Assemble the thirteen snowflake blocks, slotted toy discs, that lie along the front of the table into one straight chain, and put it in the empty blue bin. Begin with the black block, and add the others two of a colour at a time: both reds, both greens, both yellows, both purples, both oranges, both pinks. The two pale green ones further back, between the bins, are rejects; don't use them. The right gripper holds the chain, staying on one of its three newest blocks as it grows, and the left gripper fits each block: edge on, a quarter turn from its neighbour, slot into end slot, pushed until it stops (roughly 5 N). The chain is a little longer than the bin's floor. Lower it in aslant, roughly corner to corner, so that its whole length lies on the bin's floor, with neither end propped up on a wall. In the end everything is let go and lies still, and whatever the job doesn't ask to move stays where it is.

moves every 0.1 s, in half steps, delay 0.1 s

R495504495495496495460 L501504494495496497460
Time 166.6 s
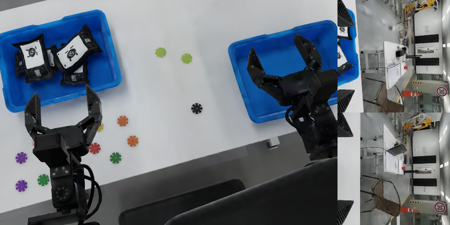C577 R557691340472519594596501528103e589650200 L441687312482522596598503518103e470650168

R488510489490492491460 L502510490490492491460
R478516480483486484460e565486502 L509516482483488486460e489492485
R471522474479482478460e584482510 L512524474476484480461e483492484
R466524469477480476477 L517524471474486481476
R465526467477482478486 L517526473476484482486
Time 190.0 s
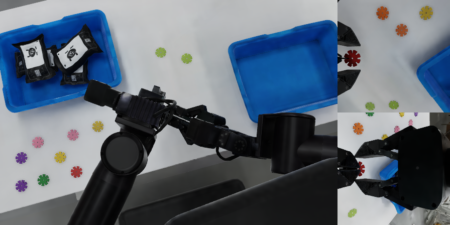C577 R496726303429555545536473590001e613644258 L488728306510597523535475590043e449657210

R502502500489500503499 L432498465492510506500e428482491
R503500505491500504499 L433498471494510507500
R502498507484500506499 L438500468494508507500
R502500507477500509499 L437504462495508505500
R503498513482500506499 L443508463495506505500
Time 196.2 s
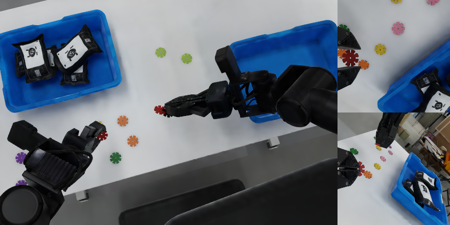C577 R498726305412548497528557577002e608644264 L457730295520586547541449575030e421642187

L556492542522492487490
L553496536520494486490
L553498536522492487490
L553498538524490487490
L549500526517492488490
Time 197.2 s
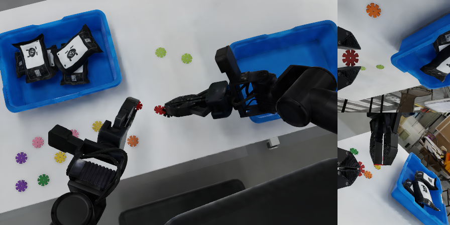C577 R498726305412548497528557577002e608644264 L478727310528559576521420555031e437651186

L511504498
L513502499
L514500501500500498490
L515500499
L514502501502498499490
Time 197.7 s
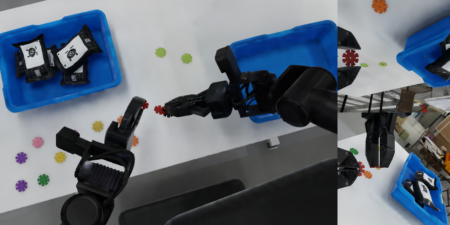C577 R498726305412548497528557577002e608644264 L481727310528558576520419555031e440652186

L516500502
L511502498
hold
hold
hold
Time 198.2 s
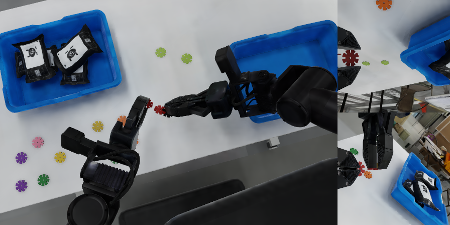C577 R498726305412548497528557577002e608644264 L483727310528557577519418554031e442653186

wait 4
L499506496
L500510492
L502508492
L505504495
L509500498
L511500497
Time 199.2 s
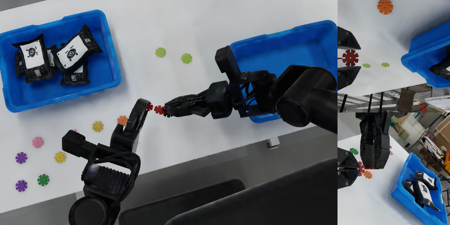C577 R498726305412548497528557577002e608644264 L483729309527557577519418554031e443653185

L511500497
L511500497
L509498498
L509498498
L509498498
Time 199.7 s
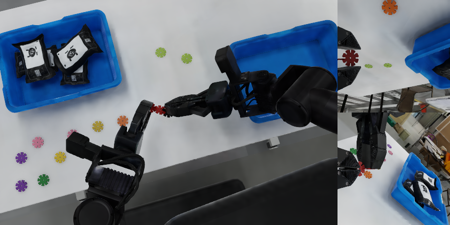C577 R498726305412548497528557577002e608644264 L485729308527557577519418554031e444653185

L511498498
L513498497
L515500496
L512500495
L512500495
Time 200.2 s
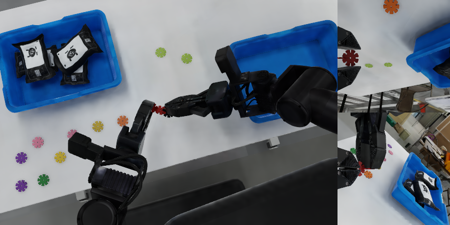C577 R499727305412548497528557577002e608644264 L486729308526557578519418554031e444653185

L509500496
L509500496
L509500496
L509500496
L509500496
L507500498
L507500498
L504500499
L504500499
R500500500500500500515 L500500498
R500500500500500500515 L496502499
R502488509500500500512 L494502501
R506478516 L482500506
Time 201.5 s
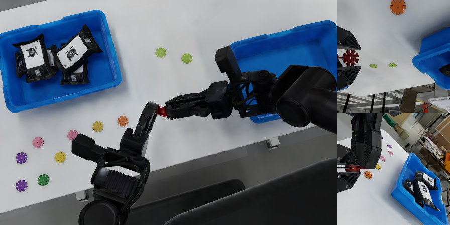C577 R498726305412547497528557577014e609643264 L489729307529557577519418554031e445653185

R513472515514500495500 L478500507490498508490
R515474508527500490500 L475500510479498511490
R513482489532500487500 L472488520479498511490
R514494477534498488500 L472486524479498511490
R510500467532498487500 L480488522476498513490
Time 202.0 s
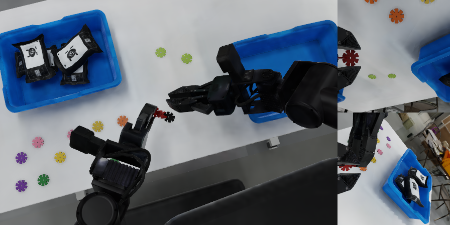C577 R501719308416553510532535588015e615639263 L487731306525573564525432569031e444654188

R507504471532500487500 L491488520477498511490
R505502472531498489500 L499486520479498511490
R507504471532498487500 L498488518477498511490
R509506473532498487500 L502486519477498511490
R505506472530498487500 L502488519477498511490
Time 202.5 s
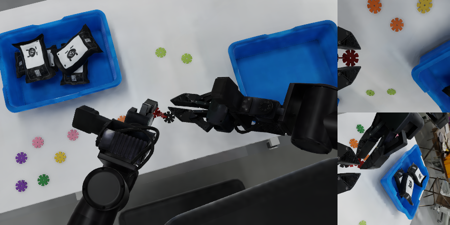C577 R502719304422556527534501594015e620638259 L488731306517589543531454583031e447656198

R501512480526500488500 L504490515482496508490
R496512485519500490500 L504492515486496507490
R493514488516500492500 L503496511488498507490
R492510490514498493500e491514485 L501494513490498506490
R495512488514498493500 L495494511490496506490e493496537
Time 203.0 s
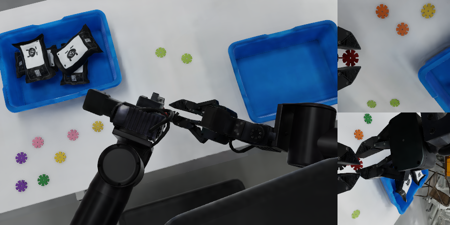C577 R500720302427556538533480592015e619640257 L492730306512595528534469589031e452658207

R498510491514500493500 L493496511488496505490e488494542
R500508492507500496500 L488496514495498505490
R502508490 L484494515
R503506497 L487498509
R503506497 L488498507
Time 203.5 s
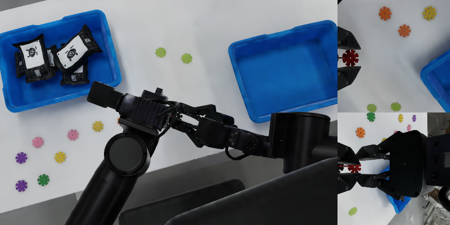C577 R500721301428555542533473591015e618641255 L493730306510597523534475591031e451657212

R503506497 L488498507
R503506497 L488498507
R503504497 L490498508
R502502499 L492500506
L493500502
hold
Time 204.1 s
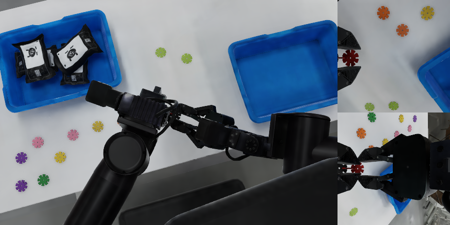C577 R500721301428555542532473591015e618641255 L491730307509597524533474591031e451657213

hold
hold
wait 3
R487506503500502500500
R473514508500504500500
R473516510
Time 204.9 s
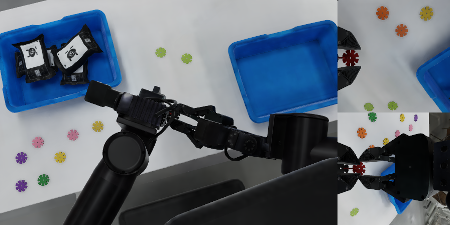C577 R498723301429556543534474590015e617642255 L491730307509597524533474591031e451657213

R480516514 Le483496510
R491512510 Le480494514
R494508507
R497504503501500502485
R498500501501500502485
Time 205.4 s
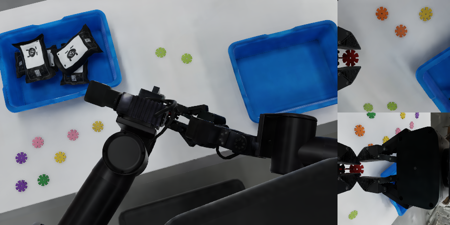C577 R496726303429555543534473590010e613645255 L491730307509597524533474591031e449656214

R498498501500500500491
hold
hold
hold
L502500500500502500514
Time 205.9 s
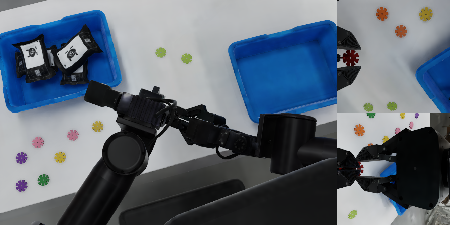C577 R496726303429555544534473590001e613645255 L491730307509597524533474591031e448656214

L502500500500502500514
L502500500500500500511
L498502500500500500505
hold
hold
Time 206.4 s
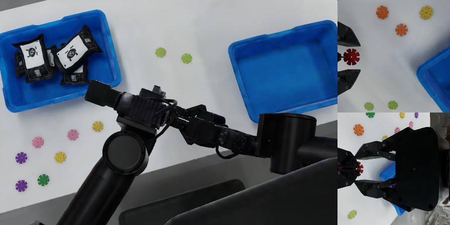C577 R496726303429555544534473590001e613645255 L491729307509597524534474591043e446656214

hold
L481494493498502501500
L464488487495506503500
R500500500495500503499 L446492475492512506500
R502500500491500504499 L439502463490518508500
R505500505491500504499 L440506461490516508500
R505500505484500506499 L442512459492514508500
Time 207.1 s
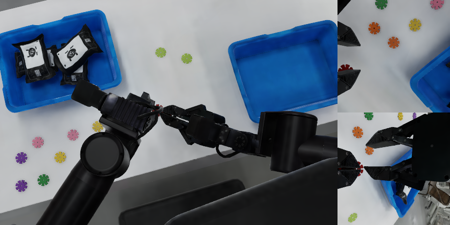C577 R496726303427556539534481592001e613645255 L479730298507599515546484587043e437653212

R505500505480500507499 L447518454492516506500e446476487
R506500510482500508499 L450522453490514506500e448474487
R504500509480500507499 L448526452492514508500
R504500507478500507499 L453530456492514506500
R506498510482500508499 L457534450490514506500
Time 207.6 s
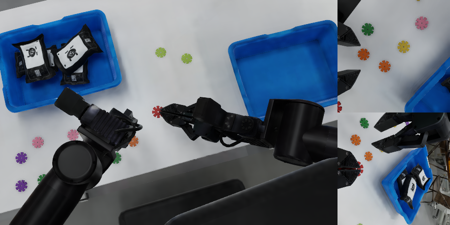C577 R496726303423557527534501594001e613644257 L468736287504600507557492582043e428648209

R508500510482502508499 L461542456490514506500
R506502508482502506499 L468546461490514506500
R504500507485500504499 L473542469492512506500
R502500507486500505499 L478532480495508505500
R501498506493500504499 L486518488497504503500
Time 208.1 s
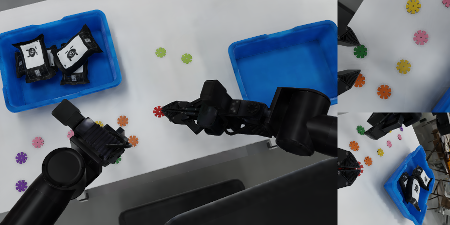C577 R497727304420557520534516593001e613643258 L462745279500600500565500576043e425647208

R501498504491500504499 L491516494
R501498502486500505499 L495520497
R502498507488502505499 L495522495e498498508
R502500507491502504499 L501518496e498498508
R501500504491500504499 L496514499
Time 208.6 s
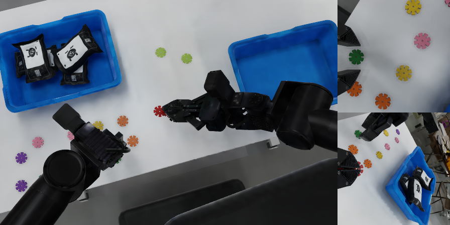C577 R497727304418556514533526591001e612643259 L461750278500600500566500575043e425647209

R501498504493500502499 L494512501
R503498505482500506499 L498506500
R503498503470500511499
R507500514470502511499
R505500512470502511499
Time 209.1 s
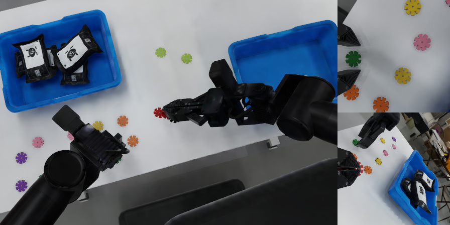C577 R498726304415552504531544584002e610644261 L460751277499600500565501576043e424646209

R503500511475500508499
R503500511482500506499
R502498509491502504499e490506498
R501500504e496506493
hold
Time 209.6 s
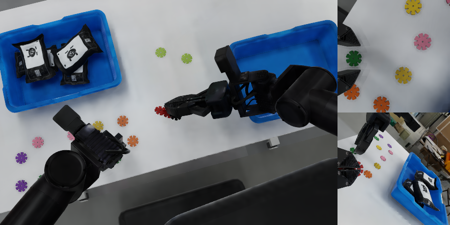C577 R498726305412548497529556577002e607645262 L460751277499600500566501575043e425647209

hold
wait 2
L500506502
L500514502499500498500
L498516501
L496512501
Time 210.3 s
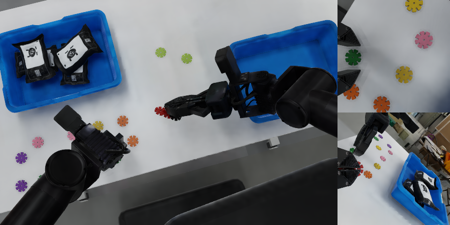C577 R498727305412548497529557577002e607645262 L461753278501600499566500576043e425647210

L498506501
L498504500
L498502500500500500472
L498502500500500500472
L498502500500500500479
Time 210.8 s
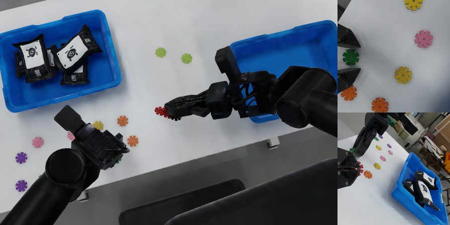C577 R498727305412548497529557577002e607645262 L461753278501600500566500576030e426647211

L497502497500500500486
L497502497500500500486
L497502497500500502486
L498482500
L500464500
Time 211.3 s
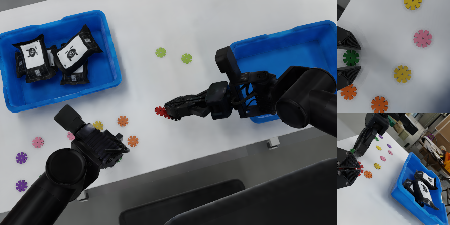C577 R498727305412548497529557577002e607645262 L461751278500600499566500575031e424646209

L504448515510496494490
L504444526519492488490
L504452528524488485490
L506462528527488484490
L511468530527488484490
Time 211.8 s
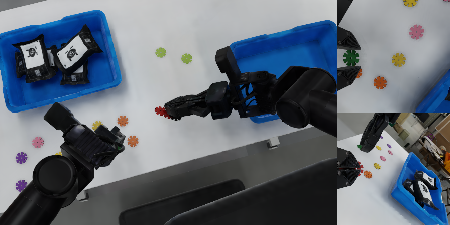C577 R498727305412548497529557577002e607645262 L464739287512597520558477578030e420644203

L513472532526488486490
L516476537527488484490
L518480537527488484490
L518484537527488484490
L524486539527488484490
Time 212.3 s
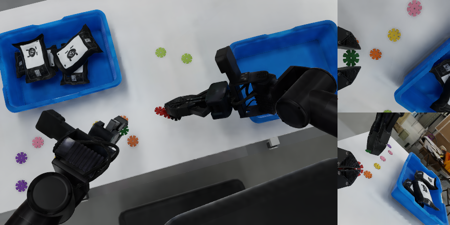C577 R498727305412548497529557577002e607645262 L468733297521587544546452575031e421644196

L526490537527488484490e530518477
L526494535525488483490e536520478
L528498529525486483490
L526498527525486483490
L518504511513492489490
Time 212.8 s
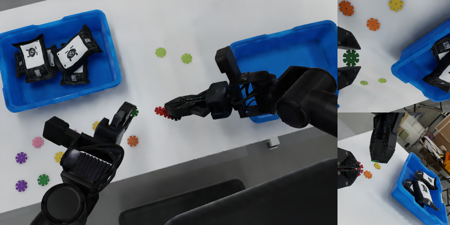C577 R498726305412548497529557577002e607645262 L476729307528569567529428563031e427647192

L513504507513494491490
L513498514517492490490
L517504506515492491490
L510504502507494496490
L511506498
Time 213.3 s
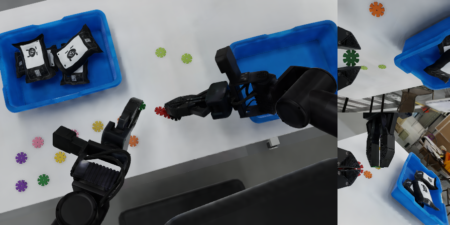C577 R498726305412548497529557577002e607645262 L479729309528559576520419556031e432650190

L513502499502500499490
L515502497
L513504497500498498490
L515502499
L511504498
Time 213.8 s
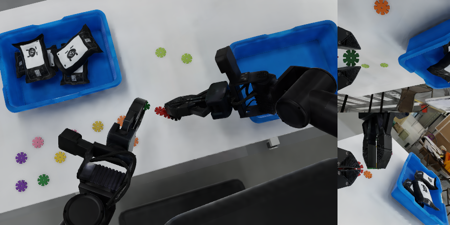C577 R498726305412548497529557577002e607645262 L483729309528557577519418554031e435651190

L502504499
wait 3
L500502498
L503502495
L505502495
L509502496
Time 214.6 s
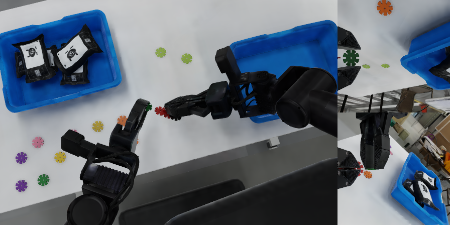C577 R498726305412548497529557577002e607645262 L483729309528558577519418555031e436651189

L511500497
L514500495
L511500497
L511498498
L509498498
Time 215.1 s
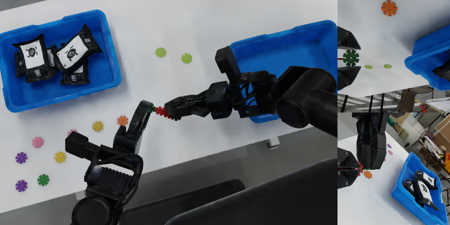C577 R498727305412548497529557577002e607645262 L485730308528558577519418555031e437652189

L511498497
L514498495
L511498497
L511498497
L515500496
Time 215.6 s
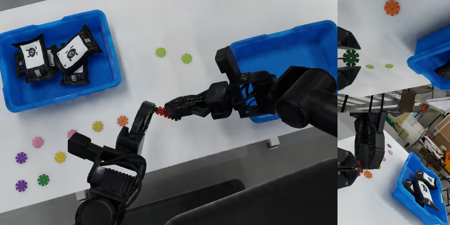C577 R498727305412548497529557577002e607645262 L486729308527558577519418555031e438652188

L514500495
L512500495
L509500496
L509500496
L509500496
L509500496
L507500498
L507500498
L504500499
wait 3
R500498502500500500515 L498500500
R500498502500500500515 L496502501
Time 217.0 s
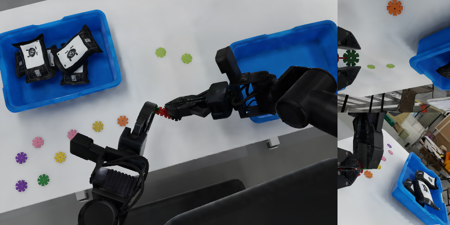C577 R499727305412548497529557577003e608645262 L488730307528558577519418555031e438652188

R502488509502500500512 L493500502
R508480516500500500505 L482500508
R513474515514500493500 L477500509492498506490
R516474510528500488500 L473500510481498510490
R515482489531498489500 L471490520478498513490
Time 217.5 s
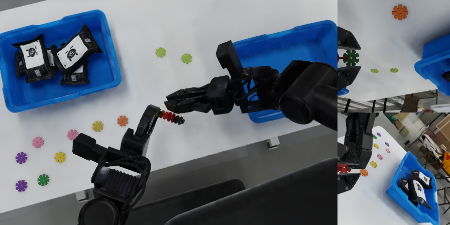C577 R500720309414551504531544584015e612642261 L489731305528567569522426563031e438652190

R518496478532498487500 L467488525478498513490
R511504470532498487500 L478486523478498513490
R507504471532498487500 L488486522476496513490
R507504471532498487500 L497484520477496511490
R507502471534500488500 L497484520479498511490
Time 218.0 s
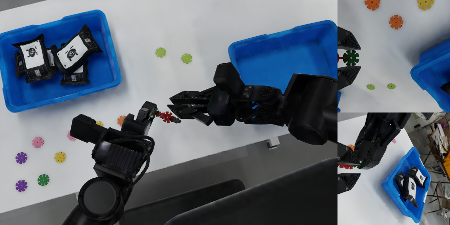C577 R501719305420556520533515593015e618640258 L488731305521583551528445578031e439654198

R507504473532500487500 L497486520479498511490
R504506474532498487500 L499488520477498511490
R500510484526500488500 L500490518481498510490
R496514485519500490500 L502490519488496507490
R493512488518500492500 L501494513488496507490
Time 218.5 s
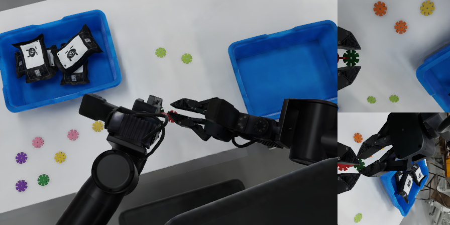C577 R501720303425556536534486593015e620640254 L491730306514593534533464587031e444656208

R497512489514500493500 L500496510488496505490
R497512489512500495500 L495494513490496506490
R498510491516500494500 L491496510490498508490
R500510490510500494500 L491496512495498505490
R502510490 L488496514
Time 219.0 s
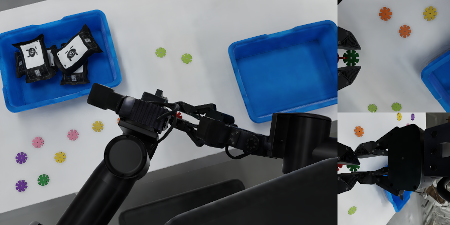C577 R500721301428554543533473590015e618642253 L493730306510597524534474590031e447656214

R503504497 L485498509
R502504499 L485500509
R504504499 L485500509
R505506497e500502490 L488500507
R504504499e500502490 L493498504
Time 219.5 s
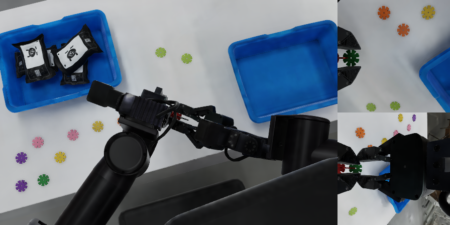C577 R500721301428555543533472590015e618642253 L492730307510597524534474590031e447656215

L495500503
hold
hold
hold
hold
hold
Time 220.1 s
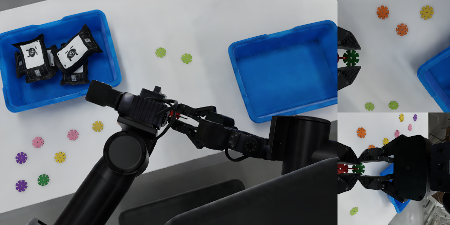C577 R500721301428555543533473590015e617643252 L492730307509597524533474591031e447656215

hold
R486506505
R474512512500502502500
R476514515
R483516512
R492514508
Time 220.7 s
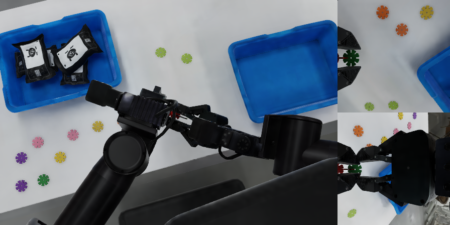C577 R496724303429555544534473590015e614645252 L491730307509597524533474591031e447656215

R497510503 Le485494509
R500506500500500500485 Le485494509
R498502500500500500485
R498498500500500500490
L505500497
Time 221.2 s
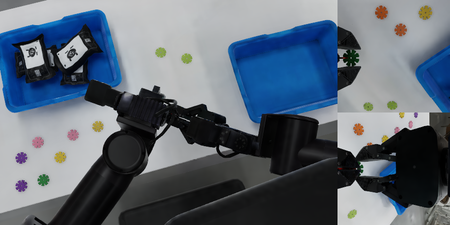C577 R496726304429555544534473590001e613646252 L491730307509597524533474591031e446655216

L505500497
hold
L504500499500500498514
L502500499500500498514
L502498499500500500511
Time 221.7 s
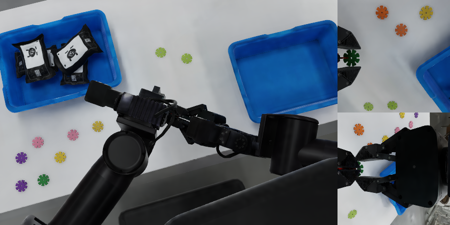C577 R496726304429555544534473590001e613646252 L492729307510596525533473591039e445655216

L496500499500500502505
hold
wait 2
L476494496
L457488490498500501500
R500502500496500501499 L437492479493500502500
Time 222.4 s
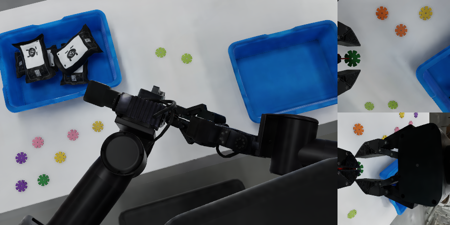C577 R496726303429555543534474590001e613646252 L487728306509597523534475591043e441654214

R500502500491500504499 L433496469493502502500
R501500504489500503499 L429500468493502504500
R504500507485500504499 L430502465493502504500
R506500508482500508499 L433504463495500503500
R506500510480500507499 L431506461495500503500
